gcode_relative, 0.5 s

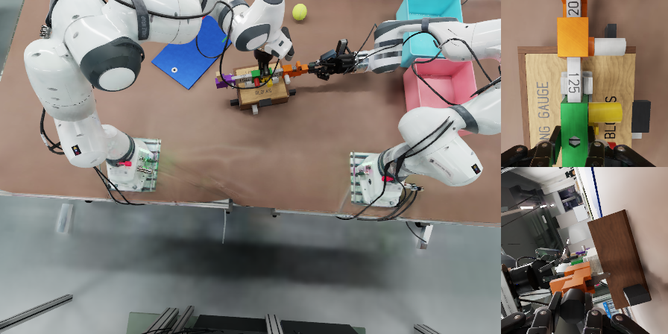R 396 -215 110, -22 97 5, -33 -3 -94, 26. L 348 -7 132, 0 1 -100, -97 -25 0, 28. Camera -246 9 1035, 22 1 -98, 6 -100 0

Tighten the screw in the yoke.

T1 G91 G1 X-0.1 Y-0.7 Z-0.1 A0.3 B0.0 C-0.1 S0.0
T2 G91 G1 X0.0 Y0.0 Z0.0 A0.0 B0.0 C0.0 S0.0
